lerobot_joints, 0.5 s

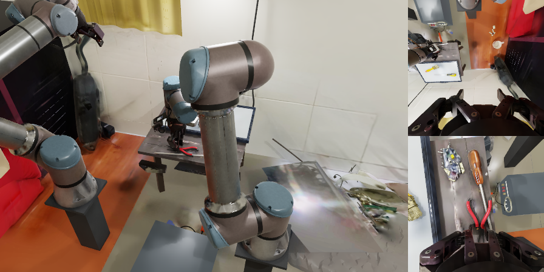R joints 127 -71 117 -136 -90 -46, 326 65 26, 0 0 -100, -99 10 0, 32. L joints 73 -126 112 -102 -82 -15, 371 408 422, 46 -1 -89, 0 100 -1, 87. Camera -593 -321 938, 73 21 -65, 28 -96 0
{"right_j1.pos": 127.2, "right_j2.pos": -70.5, "right_j3.pos": 116.8, "right_j4.pos": -135.6, "right_j5.pos": -90.5, "right_j6.pos": -46.2, "right_grip.pos": 37, "left_j1.pos": 72.5, "left_j2.pos": -126.2, "left_j3.pos": 111.8, "left_j4.pos": -101.8, "left_j5.pos": -82.5, "left_j6.pos": -15.1, "left_grip.pos": 100}

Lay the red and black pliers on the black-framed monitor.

{"right_j1.pos": 127.0, "right_j2.pos": -69.8, "right_j3.pos": 117.0, "right_j4.pos": -136.5, "right_j5.pos": -90.5, "right_j6.pos": -46.4, "right_grip.pos": 37, "left_j1.pos": 72.5, "left_j2.pos": -126.2, "left_j3.pos": 111.8, "left_j4.pos": -101.8, "left_j5.pos": -82.5, "left_j6.pos": -15.1, "left_grip.pos": 100}
